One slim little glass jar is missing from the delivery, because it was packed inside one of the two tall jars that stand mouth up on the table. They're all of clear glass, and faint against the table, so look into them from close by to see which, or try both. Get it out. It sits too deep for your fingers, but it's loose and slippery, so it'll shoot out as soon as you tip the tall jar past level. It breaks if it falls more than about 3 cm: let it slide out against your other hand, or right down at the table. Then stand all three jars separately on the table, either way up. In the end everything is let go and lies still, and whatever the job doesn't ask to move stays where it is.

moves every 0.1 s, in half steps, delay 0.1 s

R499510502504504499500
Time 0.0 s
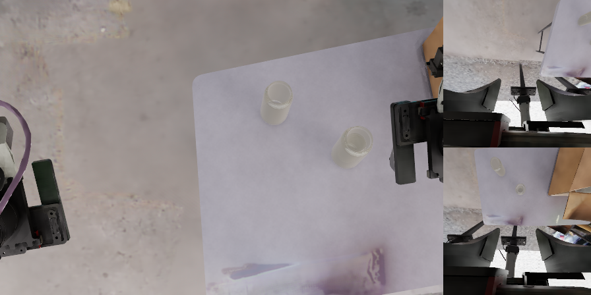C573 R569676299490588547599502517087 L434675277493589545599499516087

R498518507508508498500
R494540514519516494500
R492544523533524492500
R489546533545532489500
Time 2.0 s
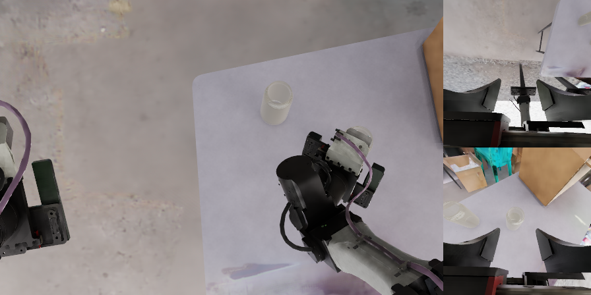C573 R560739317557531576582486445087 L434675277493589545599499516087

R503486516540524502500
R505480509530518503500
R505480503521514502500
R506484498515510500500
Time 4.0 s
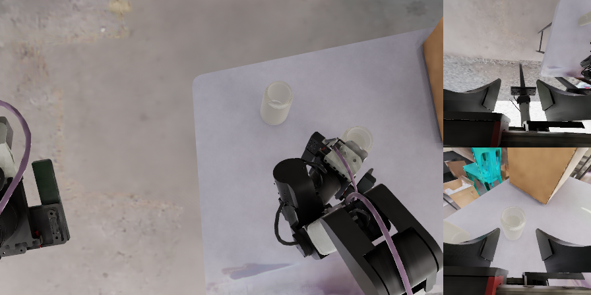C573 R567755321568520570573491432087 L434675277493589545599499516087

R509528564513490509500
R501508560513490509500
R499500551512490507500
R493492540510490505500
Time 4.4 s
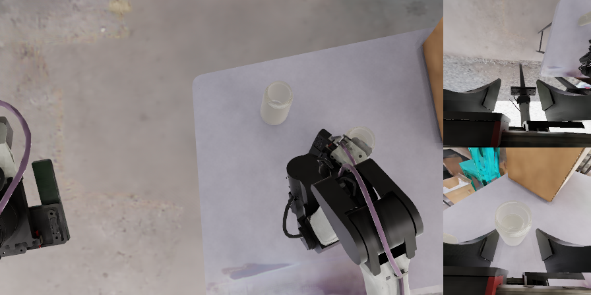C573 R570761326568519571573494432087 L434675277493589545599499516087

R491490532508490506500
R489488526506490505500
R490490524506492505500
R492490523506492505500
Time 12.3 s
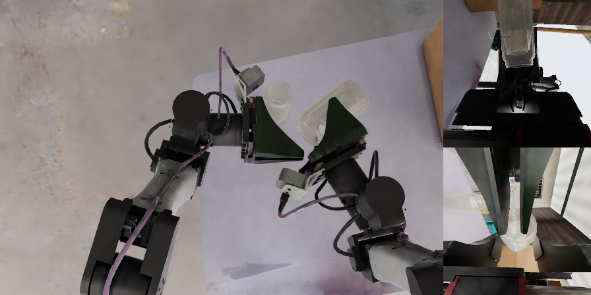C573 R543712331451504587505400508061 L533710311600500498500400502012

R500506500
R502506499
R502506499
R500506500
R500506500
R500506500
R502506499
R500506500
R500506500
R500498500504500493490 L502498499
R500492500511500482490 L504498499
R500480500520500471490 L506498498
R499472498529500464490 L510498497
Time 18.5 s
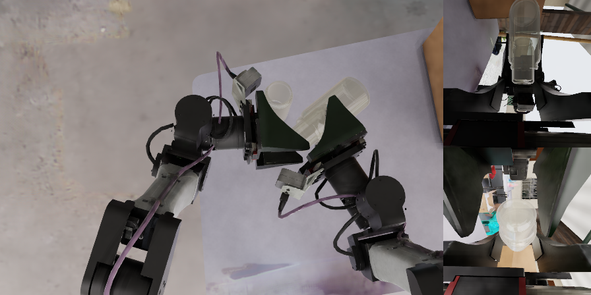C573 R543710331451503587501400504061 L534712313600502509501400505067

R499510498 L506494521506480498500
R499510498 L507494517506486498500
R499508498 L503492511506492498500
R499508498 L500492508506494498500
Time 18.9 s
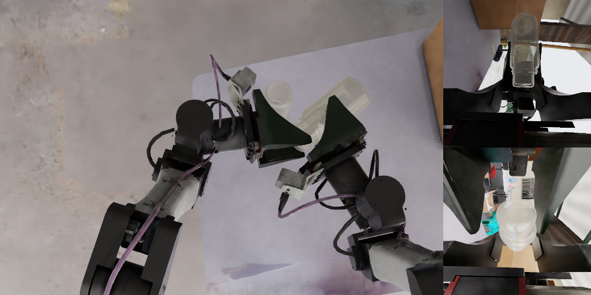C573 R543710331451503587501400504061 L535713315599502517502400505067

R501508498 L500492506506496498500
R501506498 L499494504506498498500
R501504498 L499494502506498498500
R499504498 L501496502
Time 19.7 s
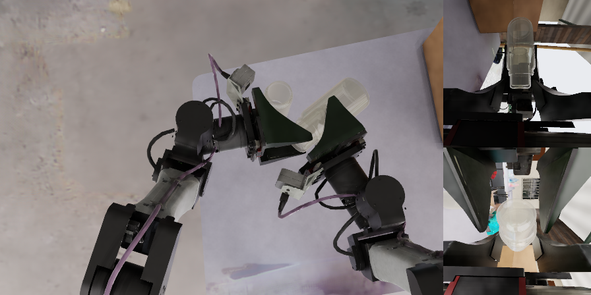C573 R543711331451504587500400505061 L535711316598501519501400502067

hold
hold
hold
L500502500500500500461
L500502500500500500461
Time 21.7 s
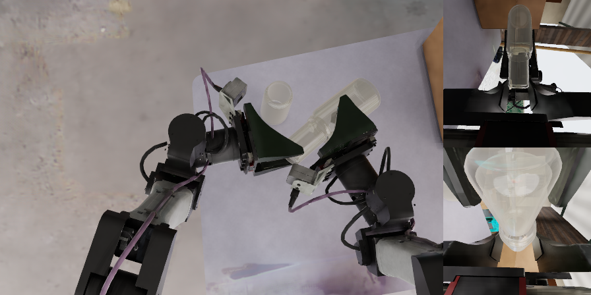C573 R550714334453507588500400508061 L530713310598503520501400506043

R508490525496492514490 L471502500493498504490
R501510516483490526490 L490520524481496512490
R498526513471490536490 L505540538467492521490
R497538511463490543490 L515554550461488529490
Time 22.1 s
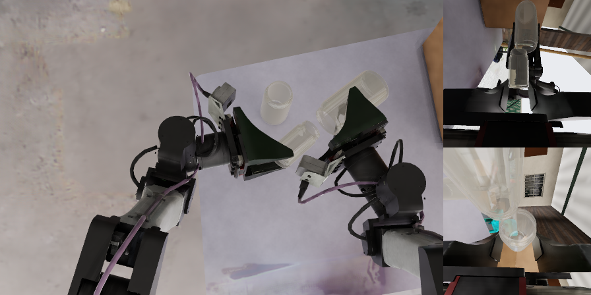C573 R553714336452506587508401511061 L528716311597509522505401516043

R497548509456490547490 L519564557458486534490
R494552508452490548490 L521582542453488539490
R494556506450490549490 L523600527450490542490
R493558504450490549490 L516618512445492546490
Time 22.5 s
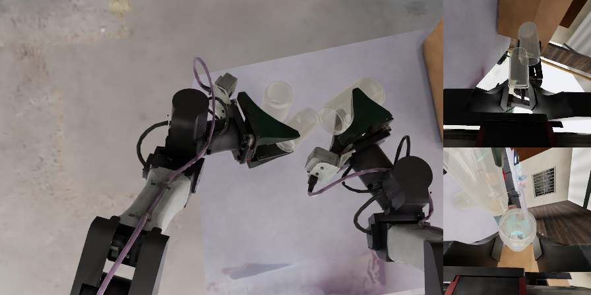C573 R554720337448511585527408528061 L531720320593527527517407532043

R492560500450490549490 L510630499444494548490
R491560498451490550490 L504624484444498550490
R489558499451488550490 L499614475447502552490
R489556499451488550490 L492604461449506551490
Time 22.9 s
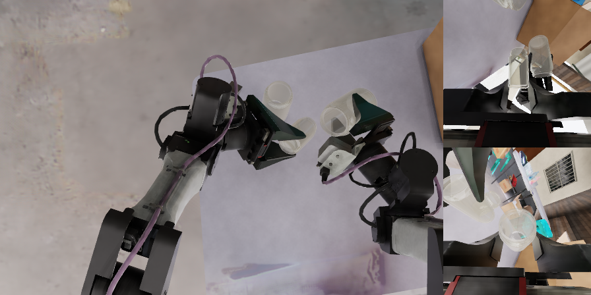C573 R554728336444516581545424546061 L534733320583552521535423553043

R487554498451488550490 L487598450449510551490
R486556496451488550490 L480594435447512552490
R486560494451488550490 L475588426447514552490
R487562491449488551490 L468578416445516552490
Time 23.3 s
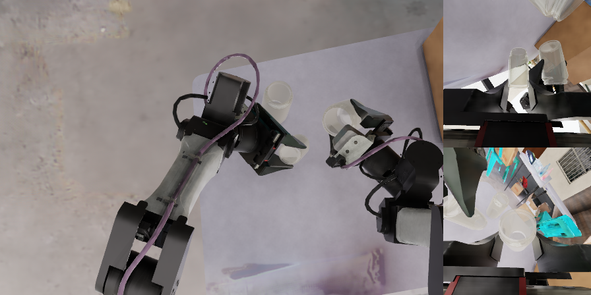C573 R554736337438519576558446561061 L534742316568573508552444565043

R487558491451488550490 L464570409444518550490
R485556492453488552490 L458558402444522550490
R485558492455488551490 L451552394442524551490
R485560492458490548490 L449548394445524546490
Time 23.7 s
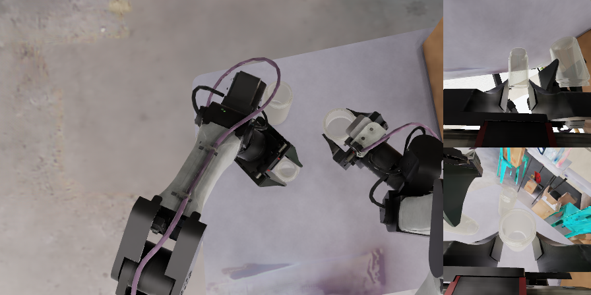C573 R554747336432521571566475571061 L531747308550586489567469568043

R487556491463490545490 L450544396446522543490
R488544493473490535490 L454542411452518535490
R488534495483490526490 L462542428460514527490
R489520497489492518490 L471536444468510518490
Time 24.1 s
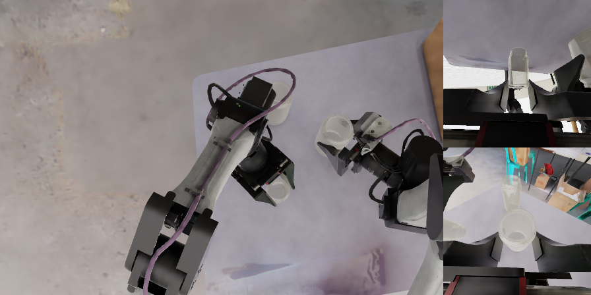C573 R553757335428519567568496573061 L527752299535590474575490565043

R491514497493492512490 L478530454474508510490
R493510498494494508490 L483524463477506507490
R493510498494494508490 L485522465479504506490
R494510495494494506490 L485522465477504507490
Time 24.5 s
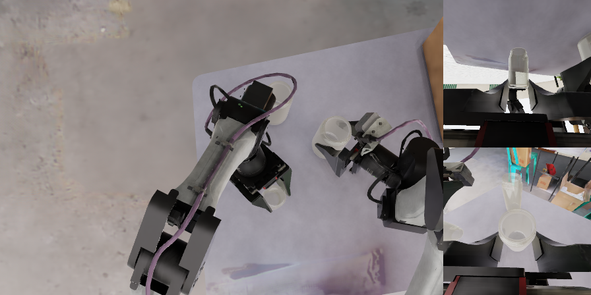C573 R553758335427518566567498574061 L526753298532590472576493564043

R494510495494494506490 L487522464477504507490
R494508495492494507490 L487520464477504507490
R494508495492494507490 L487520464476504505490
R494508495492494507490 L488516468478502504490
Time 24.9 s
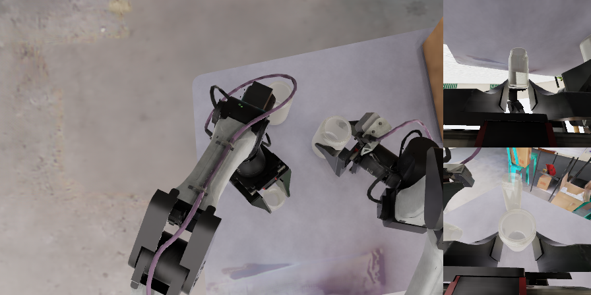C573 R553758335427517566567497574061 L525755297531590469577496564043

R496510493492496507490 L492504475484502503490
R495512491491498505490 L497492484490500501490
R498510492493500504490 L500486492
R499506496 L503490495
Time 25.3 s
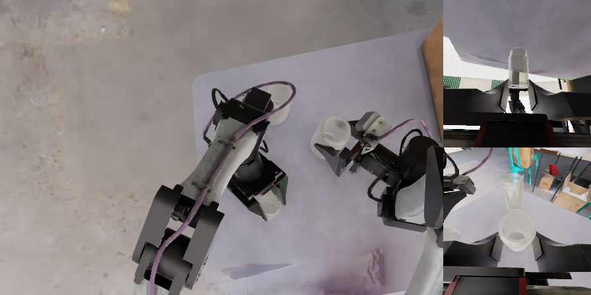C573 R552758335425517565566500576061 L524756294528589463578502563043

R499504496 L501494498
R499504498 L502496501
L502498501
hold
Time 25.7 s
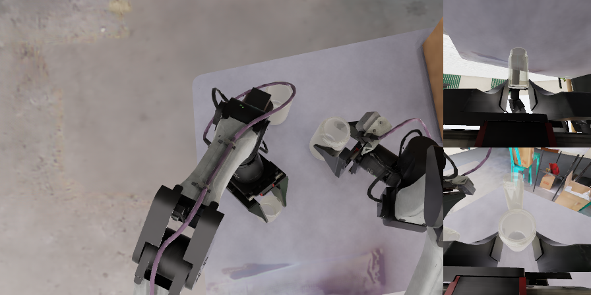C573 R552759334425517564566502575061 L524756293529588462578502563043

hold
hold
R500502500500500500527 L501504502
R500502500500500500527 L501510502
R500500500500500500521 L501516502
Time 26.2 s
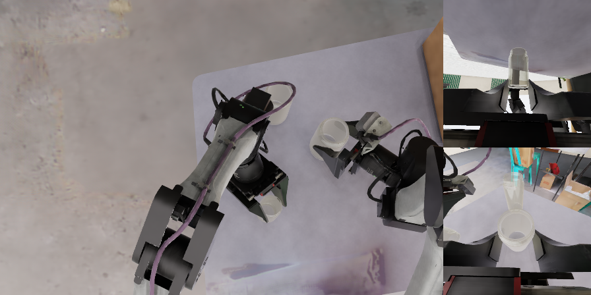C573 R552759334425517564566502575086 L524756293529588462577502563043

L501520502
L501526502
L501530502
L501536502
L500540500
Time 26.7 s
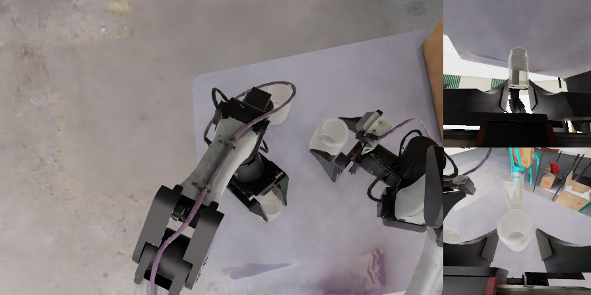C573 R552759334425517564566502575086 L524756294529588462578501563043

L498542499
L498542499
L497536497
L498532499
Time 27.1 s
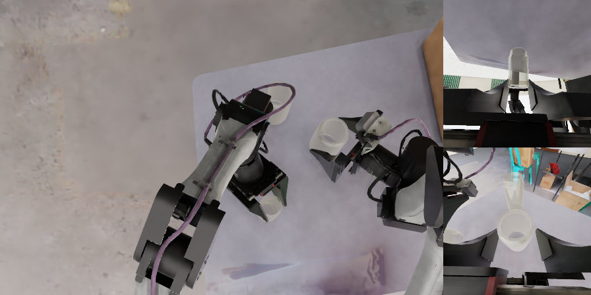C573 R552759334425517564566502575086 L524758294529588462577501563043

L497528497
L497528497
L498528499
L498528499
L496528499
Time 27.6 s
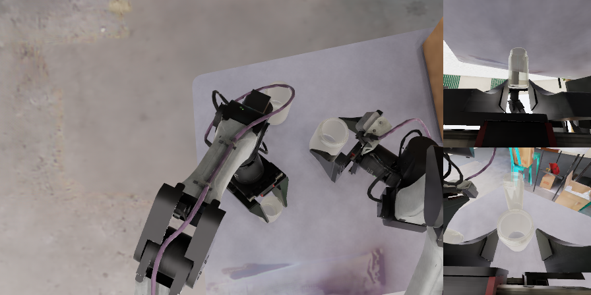C573 R552759334425517564566502575086 L525758293531587462577501564043

L500500500500500500490
L500500500
L498498501
hold
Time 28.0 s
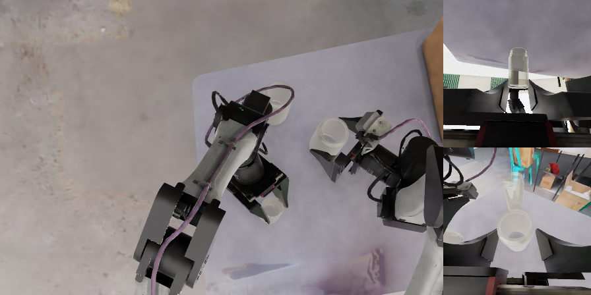C573 R552759334425517564566502575086 L525758293532587461577500564043

R503496497 L498500501501500502530
R506494494 L498500501501500502530
R515482487 L498498501501500502523
R523468478 L498494501
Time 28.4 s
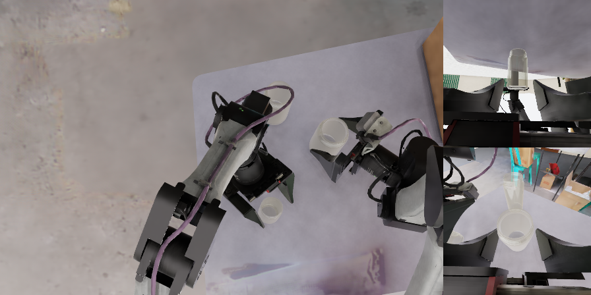C573 R553759334425517564566502575086 L525759293532587462577500564072

R531446470 L498482501
R531422465 L496472501
R528410469 L495446504
R523416466 L494420506
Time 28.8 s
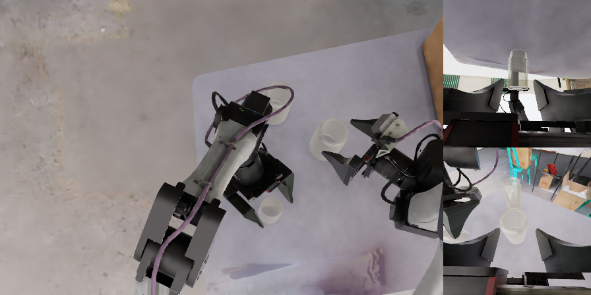C573 R559749331427515566567501574086 L525759293531587461577501564072

R511442467496496499500 L495398510
R503462470492496500500 L493388511
R496484474492496500500 L490398503
R495492476492496500500 L489410499
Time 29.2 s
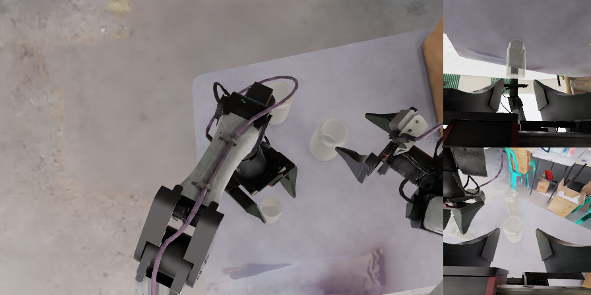C573 R561741330426515566566501575086 L525751295531587461577501564072

R496494480 L489426497
R497492484 L490434501
R498490486 L490440503
R498488488 L493442504505500496500
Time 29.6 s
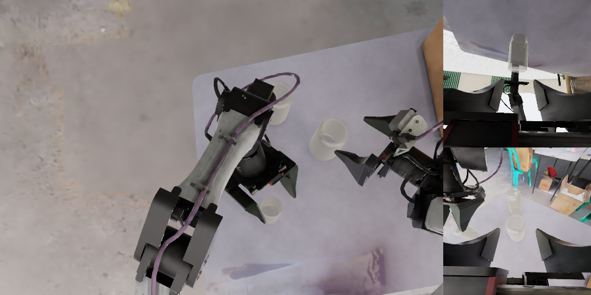C573 R561742328425517565566503575086 L525749294529586459577504563072

R499488490 L494442506507500496500
R500490492 L494442508507500496500
R500496494 L494446508507500496500
R498502494 L498458507507500496500
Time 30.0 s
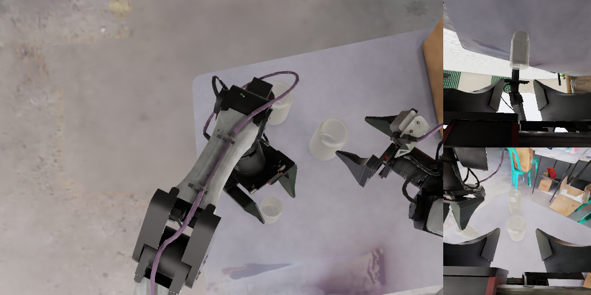C573 R561740328425517564565502576086 L524745294530586460577503564072

R499502496 L501478502
hold
L501510498
L502510499
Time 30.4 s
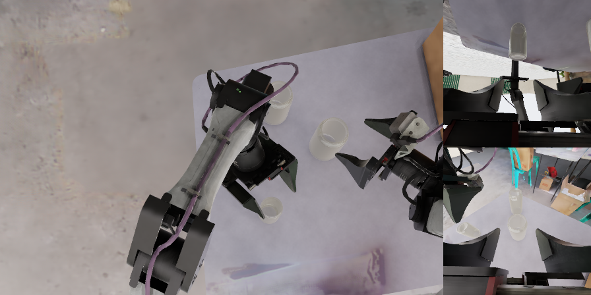C573 R561740327425517564565503576086 L524740295531587462577500564072

L502510499
L502510499
L502510499
L502510499
L500510500
L500510500
L500510500
L502510499
L502508499
L500508500
L500508500
L500508500
L500508500
L500506500
hold
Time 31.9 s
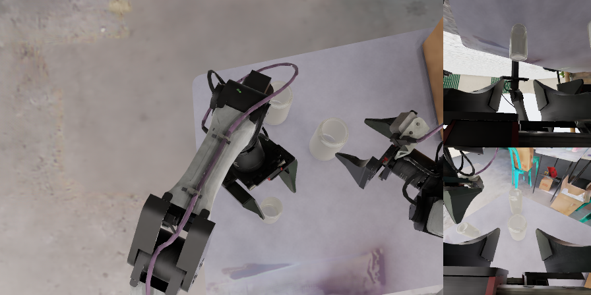C573 R561740327425517564565503576086 L524741295531587461577501564072

hold
hold
hold
hold
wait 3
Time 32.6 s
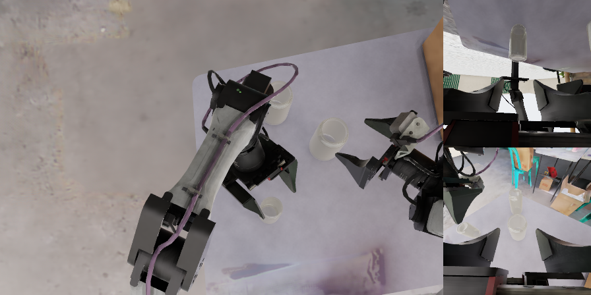C573 R561740327425517564565503576086 L524742295531587462577500564072

hold
hold
hold
hold
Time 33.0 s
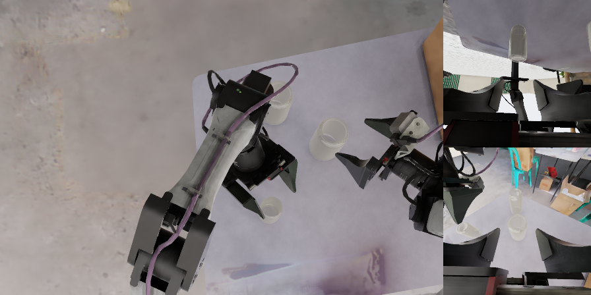C573 R561740327425517564565503576086 L524742295531587462577500564072

hold
hold
hold
hold
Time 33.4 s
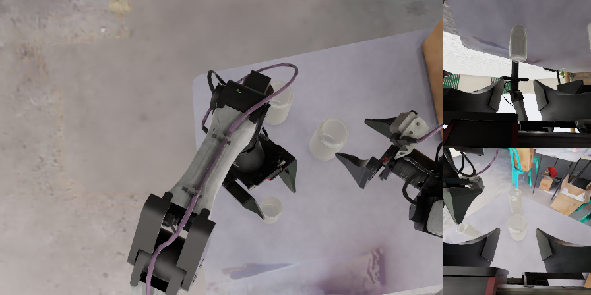C573 R561740327425517564565503576086 L524742295531587462577501564072

done
